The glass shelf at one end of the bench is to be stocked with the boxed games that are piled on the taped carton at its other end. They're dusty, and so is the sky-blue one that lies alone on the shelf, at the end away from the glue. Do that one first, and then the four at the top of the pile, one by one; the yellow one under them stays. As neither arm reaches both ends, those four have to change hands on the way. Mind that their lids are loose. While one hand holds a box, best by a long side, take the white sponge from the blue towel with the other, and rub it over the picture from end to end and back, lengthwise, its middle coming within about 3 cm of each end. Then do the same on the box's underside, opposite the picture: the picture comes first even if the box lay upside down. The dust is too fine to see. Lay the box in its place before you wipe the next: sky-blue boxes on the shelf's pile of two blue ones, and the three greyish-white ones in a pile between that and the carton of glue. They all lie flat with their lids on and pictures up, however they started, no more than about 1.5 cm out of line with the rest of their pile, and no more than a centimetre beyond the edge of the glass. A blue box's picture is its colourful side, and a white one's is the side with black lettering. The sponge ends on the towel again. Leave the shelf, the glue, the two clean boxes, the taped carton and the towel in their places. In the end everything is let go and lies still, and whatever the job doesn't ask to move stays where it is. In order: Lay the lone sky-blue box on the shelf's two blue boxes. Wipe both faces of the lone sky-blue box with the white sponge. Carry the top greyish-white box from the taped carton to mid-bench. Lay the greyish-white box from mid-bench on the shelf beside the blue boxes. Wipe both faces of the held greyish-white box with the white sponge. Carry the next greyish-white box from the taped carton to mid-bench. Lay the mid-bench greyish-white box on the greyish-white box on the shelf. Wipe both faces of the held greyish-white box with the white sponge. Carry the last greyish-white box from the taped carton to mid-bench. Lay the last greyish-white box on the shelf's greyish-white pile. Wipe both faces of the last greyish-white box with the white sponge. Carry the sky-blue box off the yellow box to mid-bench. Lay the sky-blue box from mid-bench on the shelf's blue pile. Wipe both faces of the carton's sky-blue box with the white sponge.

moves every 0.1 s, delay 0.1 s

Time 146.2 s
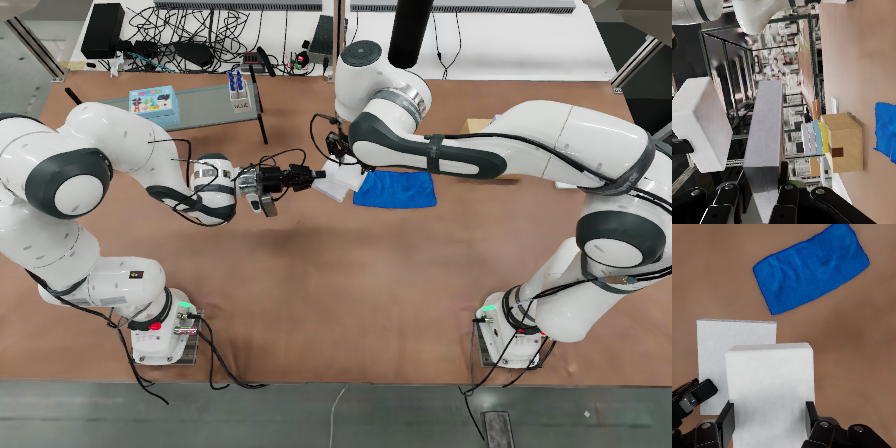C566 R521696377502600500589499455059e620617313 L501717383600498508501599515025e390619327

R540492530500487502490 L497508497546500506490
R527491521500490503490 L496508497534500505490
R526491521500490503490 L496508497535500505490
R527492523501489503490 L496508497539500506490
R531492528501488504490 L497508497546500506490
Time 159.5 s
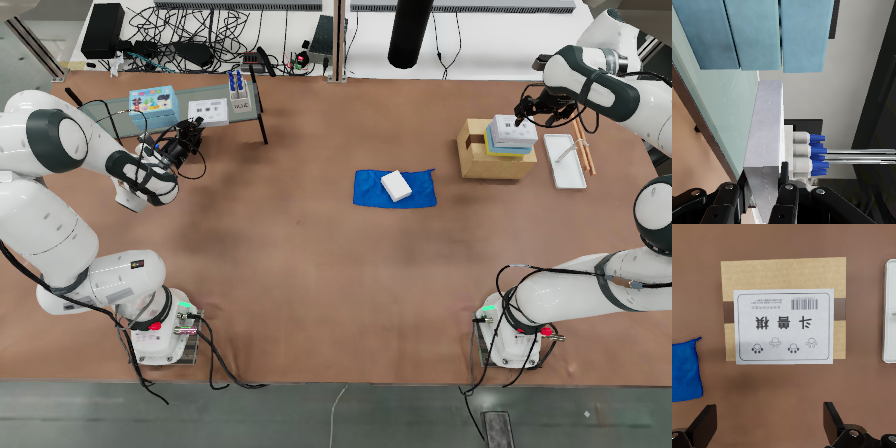C566 R654711424497600501600503497088e649614306 L399735446546501589500400501025e371624339

R510499496499500496500 L491512508501496500490
R509499496499500497500 L491512508501496500490
R509499496499501497500 L492511507501496500490
R509499496499501497500 L492509506501496500490
R509499496499501497500 L493508506501496500490
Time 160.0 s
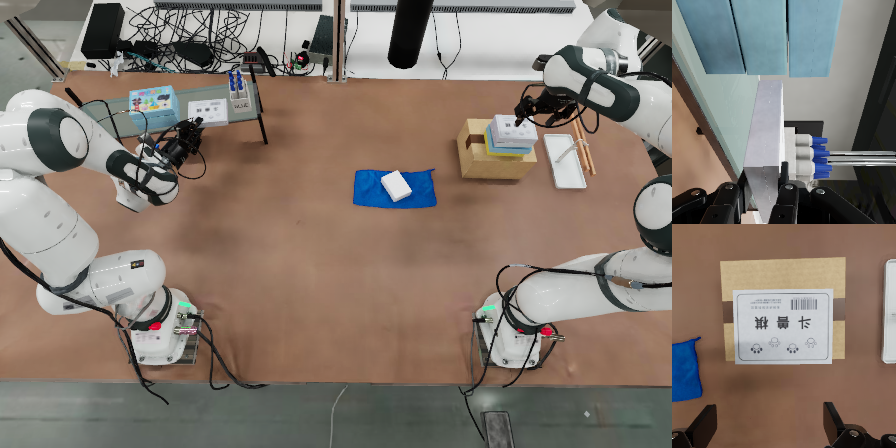C566 R654711424497600501600503497088e649614306 L398736447546501589500400502025e370625340

R509499496499501497500 L493507505501497500490
R509499496499501497500 L494507505501497500490
R508499496499501497500 L494507505501497500490
R505499497 L494507505501497500490
R501498498 L494507505501497500490
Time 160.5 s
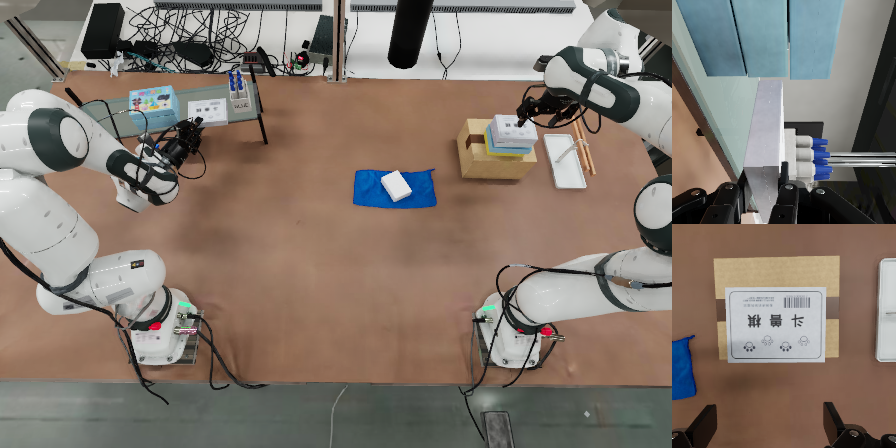C566 R656711424499600500600501497088e649614306 L398736447546501589500400501025e370625340

R499498499 L494508504501497500490
R499498499 L495507504
R499498499 L496506503
R499499499 L497504502
R499499499 L498502502
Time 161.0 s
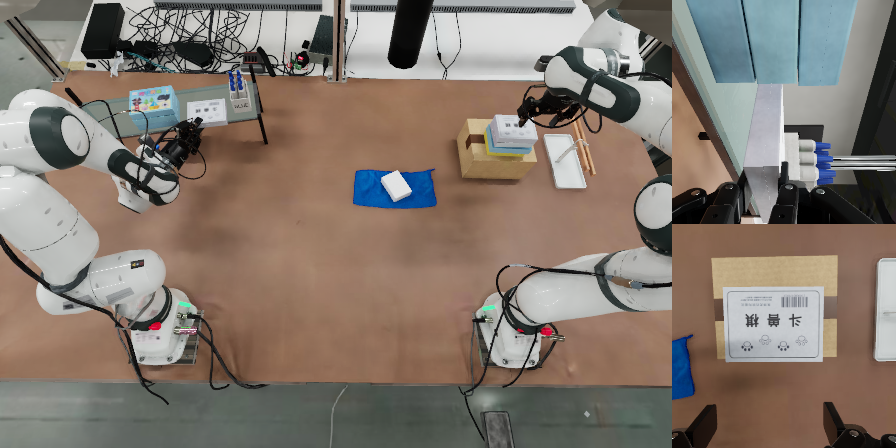C566 R656711424499600500600501497088e649614306 L397738448544501590500400501025e370626342

R499499499 L498501501
R498499499 L498501501
R498499499 L498501501
R498499499 L498501501
R498499499 L498501501
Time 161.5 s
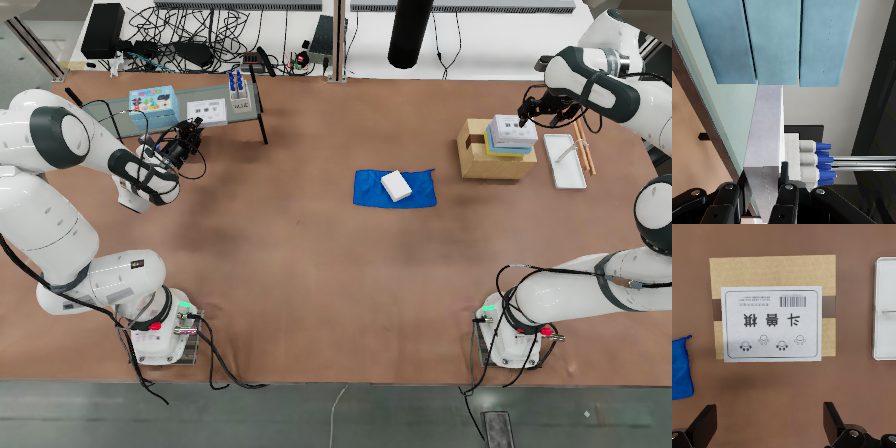C566 R657711423500600500600500497088e649614306 L397738448544501590500400501025e370626342

R498499499 L499501501
R498499499
R498499499
hold
hold
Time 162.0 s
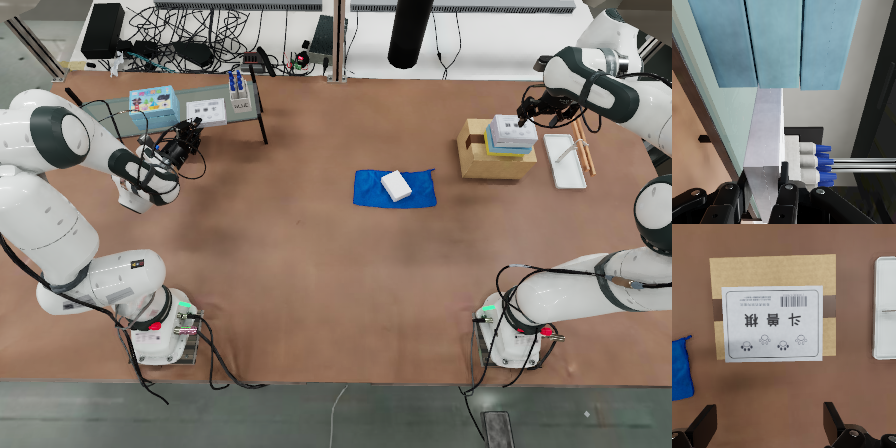C566 R656711423500600500600500496088e649614306 L397738448543500590500400501025e369626342

hold
hold
hold
hold
hold
hold
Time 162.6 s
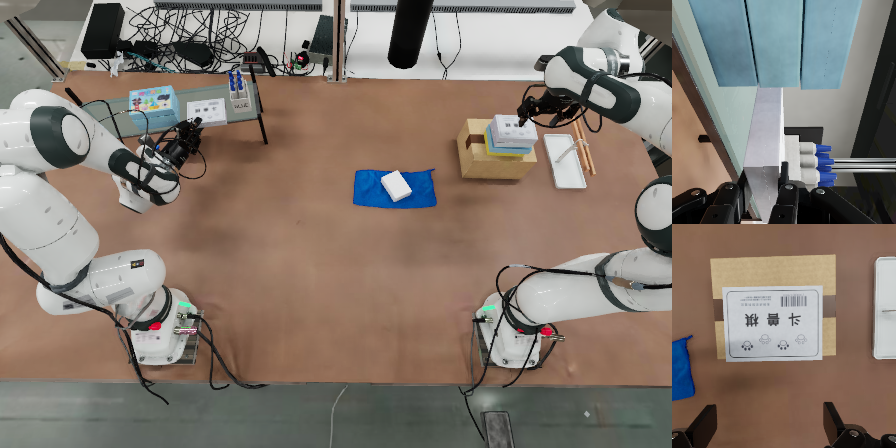C566 R656710423500600500600500496088e649614306 L397738449543500590500400501025e369626343

hold
R500503507500500500466 L499502500
R500506514500500500466 L499503500
R501510528500500500467 L498505500
R502515543500500500483 L498506500
R501518550 L499506499
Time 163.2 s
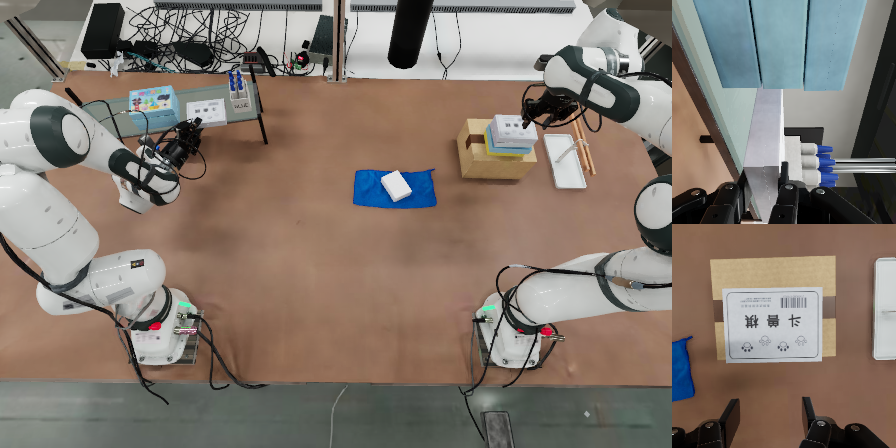C566 R656711425500600500600500496055e649614307 L396739449543500590500400501025e369627343

R500522558 L499506499
R500525561 L500505499
R501525563 L500504500
R502525564 L500503500
R503526563 L500503500
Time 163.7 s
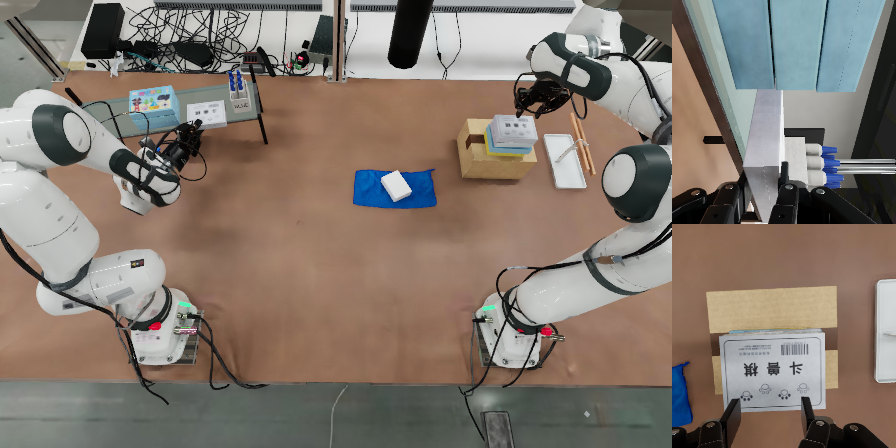C566 R656716440501600500600499495054e643617323 L396741449543500590500400501025e368628345

R504526560 L500502499
R504533554500499502500
R504539548
R502541533
R501542520
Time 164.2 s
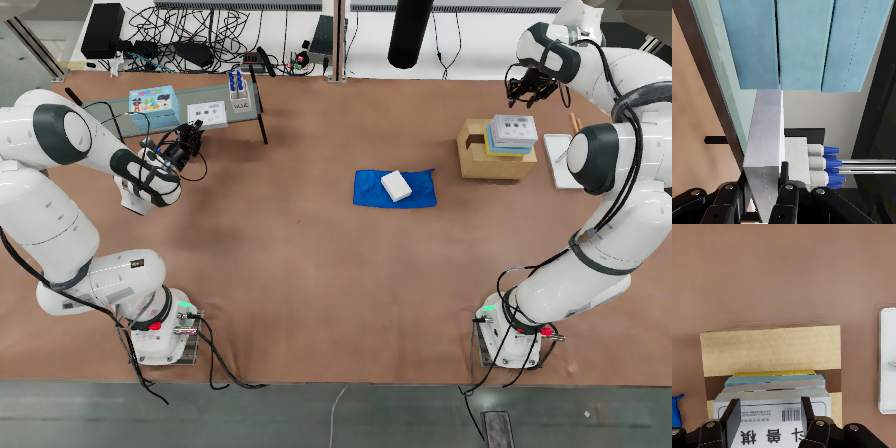C566 R657723455502600500600498494054e638624339 L396741449543500591500400501025e368628346

R500533504500499503500
R498523493501499503500
R498515492501499504500
R497510488502499504500
R496507486502498504500
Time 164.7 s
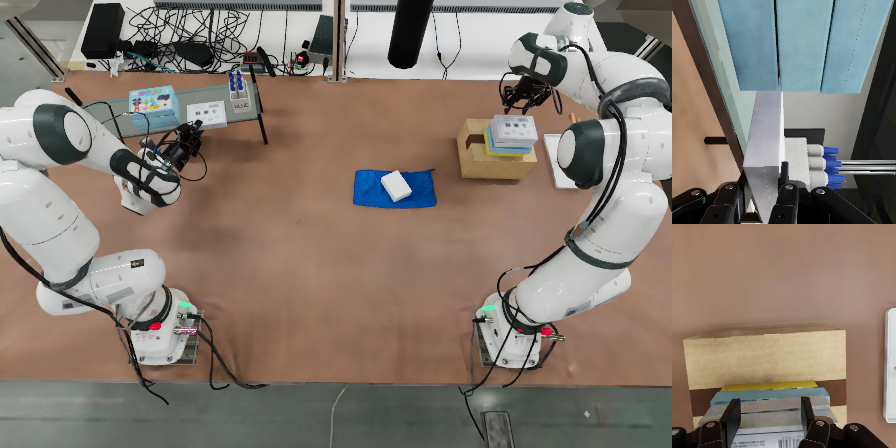C566 R658732456503600498600497494054e637627343 L396741449542500591500400501025e368628346

R496505484502498504500
R496505485502498503500 L502500499
R496505486502498503500 L502500499
R497506487501498502500 L502500499
R497507488501497501500 L502500499
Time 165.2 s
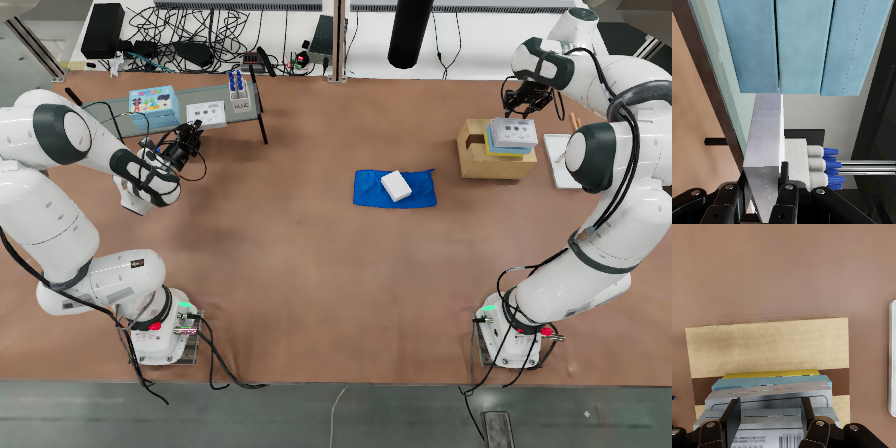C566 R658732451501600499600499493054e638624339 L396741449542500591500400500025e368628346

R498507490 L502500499
R498507491 L502500499
R499506492
R499506494
R500506496
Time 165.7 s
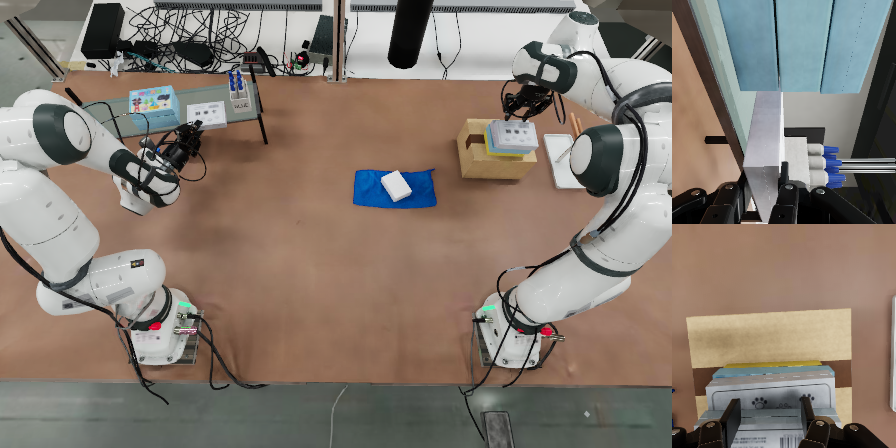C566 R657732448501600499600499494054e639623337 L396741448543500590500400500025e368628346

R500506497
R500506498
R500505499
R500505499
R500505499
R500505499
R500505499
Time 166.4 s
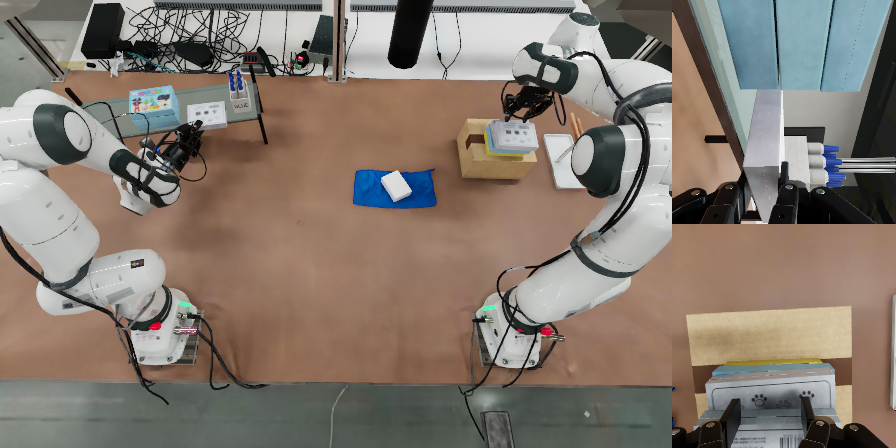C566 R657732448500600499600499494054e639622336 L396741448543500590500400500025e368628346

R500505499
R500503499
hold
hold
hold
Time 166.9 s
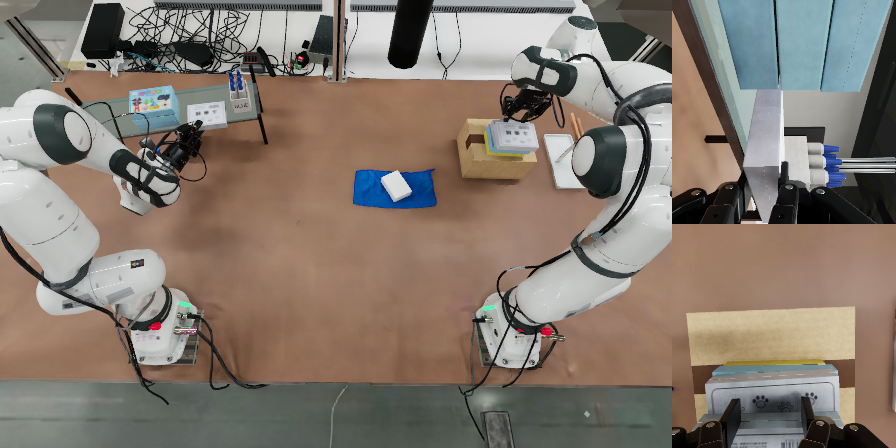C566 R657733447500600500600500496054e639622336 L396742448543500590500400500025e368628346

R502500501
R502500501
hold
hold
hold
